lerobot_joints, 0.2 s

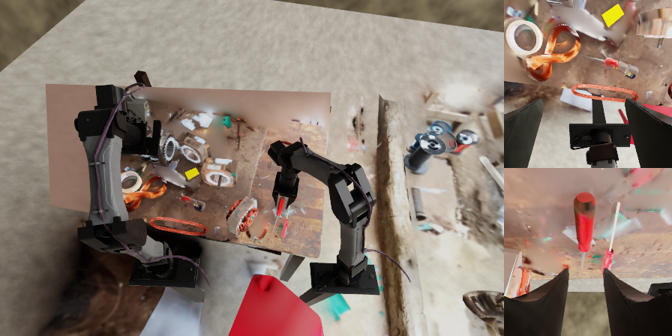R joints 34 114 84 -66 -6 46, 244 -93 63, -14 4 -99, -22 -98 -1, 37. L joints 11 86 111 -86 5 10, 280 356 321, 50 1 -87, -1 -100 -1, 87. Camera -182 15 982, 53 1 -85, 3 -100 1
{"right_j1.pos": 33.8, "right_j2.pos": 114.3, "right_j3.pos": 84.3, "right_j4.pos": -65.5, "right_j5.pos": -6.2, "right_j6.pos": 46.2, "right_grip.pos": 43, "left_j1.pos": 11.1, "left_j2.pos": 85.6, "left_j3.pos": 110.9, "left_j4.pos": -86.1, "left_j5.pos": 5.1, "left_j6.pos": 10.3, "left_grip.pos": 100}

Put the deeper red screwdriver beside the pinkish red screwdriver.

{"right_j1.pos": 32.2, "right_j2.pos": 117.4, "right_j3.pos": 88.7, "right_j4.pos": -67.6, "right_j5.pos": -6.5, "right_j6.pos": 44.6, "right_grip.pos": 43, "left_j1.pos": 11.1, "left_j2.pos": 85.6, "left_j3.pos": 110.9, "left_j4.pos": -86.1, "left_j5.pos": 5.1, "left_j6.pos": 10.3, "left_grip.pos": 100}
